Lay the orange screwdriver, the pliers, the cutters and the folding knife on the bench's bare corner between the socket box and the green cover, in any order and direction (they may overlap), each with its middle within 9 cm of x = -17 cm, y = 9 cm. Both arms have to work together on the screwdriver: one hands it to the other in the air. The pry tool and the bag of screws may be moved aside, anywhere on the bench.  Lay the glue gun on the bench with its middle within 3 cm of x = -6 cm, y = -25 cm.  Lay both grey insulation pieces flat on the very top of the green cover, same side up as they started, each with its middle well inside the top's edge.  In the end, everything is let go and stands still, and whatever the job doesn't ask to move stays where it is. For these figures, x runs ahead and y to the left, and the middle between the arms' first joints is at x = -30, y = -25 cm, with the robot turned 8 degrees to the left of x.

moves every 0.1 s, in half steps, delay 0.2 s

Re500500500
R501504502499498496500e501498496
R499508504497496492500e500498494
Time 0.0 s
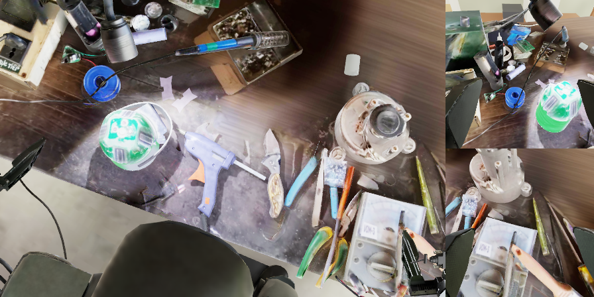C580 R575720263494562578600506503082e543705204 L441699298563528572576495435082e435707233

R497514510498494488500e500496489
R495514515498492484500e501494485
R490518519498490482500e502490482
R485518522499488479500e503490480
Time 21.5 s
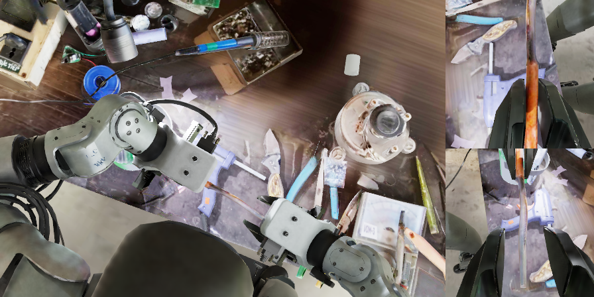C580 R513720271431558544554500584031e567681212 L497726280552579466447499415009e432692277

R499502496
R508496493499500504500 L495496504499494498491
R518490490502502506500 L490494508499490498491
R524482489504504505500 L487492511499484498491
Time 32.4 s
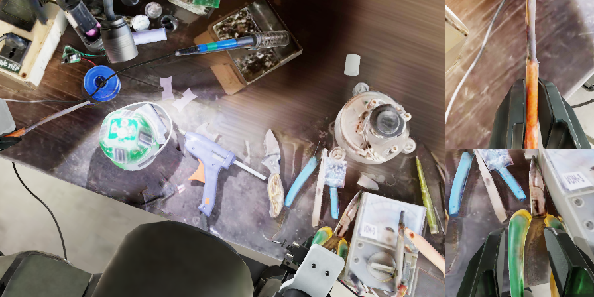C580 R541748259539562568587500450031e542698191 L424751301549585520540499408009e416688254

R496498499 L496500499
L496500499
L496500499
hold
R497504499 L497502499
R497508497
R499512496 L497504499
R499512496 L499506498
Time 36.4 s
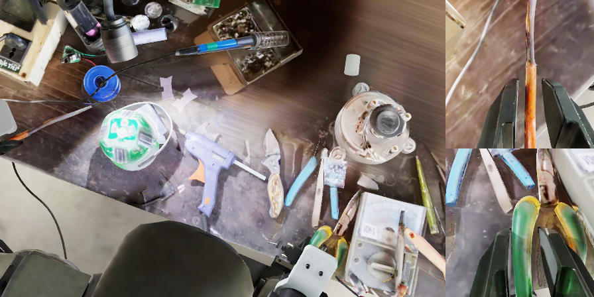C580 R540754260539560570587502451021e540700192 L423754301548585520540500408019e417689255

R493424509502486499490 L513434508504504488500
R485420518501474502490 L523416517509506478500
R484444516501474502490 L524428515507508476500
R481468513501480504490 L522446514508506480500
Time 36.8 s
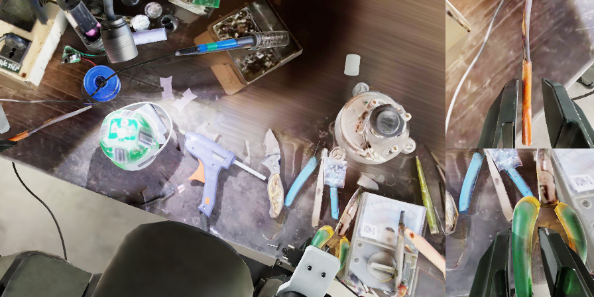C580 R539746260534561572590500457021e543697190 L423747301550584519539498408019e415686254

R483482512503484501490 L519460510505506483500
R488484513502484499490 L515462507505506485500
R485484512502484499490 L513462508504506486500
R490488508501490502490 L509474507503502490500
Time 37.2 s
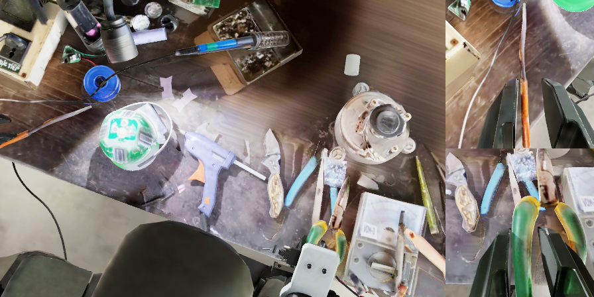C580 R537741261523562575595500470021e549693191 L427737302561577519534496406019e414683253

R490488508501488502490 L514478504504504492500
R489488510502486499490 L520478503502508493500
R488486513502484499490 L527474503502512493500
R485486512502482499490 L527474505503512490500
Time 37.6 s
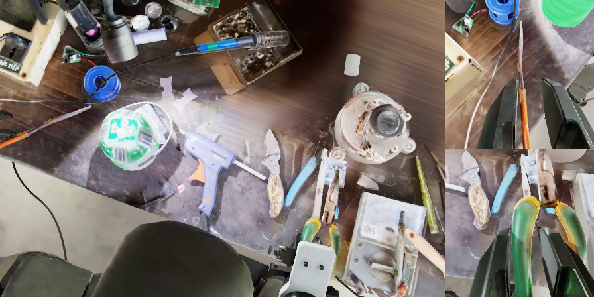C580 R535741262516563576598501479021e551692192 L429733302565574517530495405019e414682254

R486488509502482499490 L529474503503512490500
R484488510502484499490 L530478502502512493500
R484488510503484501490 L532478501502514495500
R485488512503482501490 L532482501501514496500
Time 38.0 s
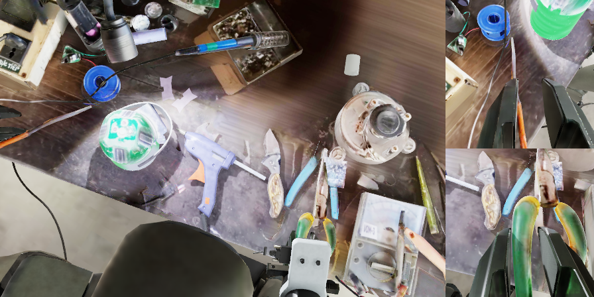C580 R532740263508563577599501489021e553691194 L433730303569571512523495403019e414680255

R484488510500482500490 L532482501501514496500e500482511
R485488512502484499490 L530486500501512496500e500480511
R484488510502482499490 L533488497501512496500
R484488510502482499490 L535492496501512496500
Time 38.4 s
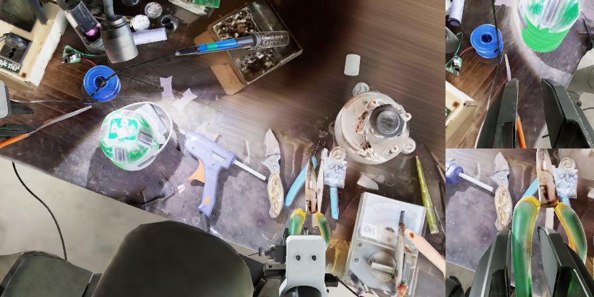C580 R529739265499563577600501501021e556690195 L438727303571570506514494401019e414678256

R484486510502482499490 L535490498501514497500
R482488510503482501490 L535492498500514500500
R486488509503484501490 L532492499500512500500
R486488509503484501490 L531494498500512500500
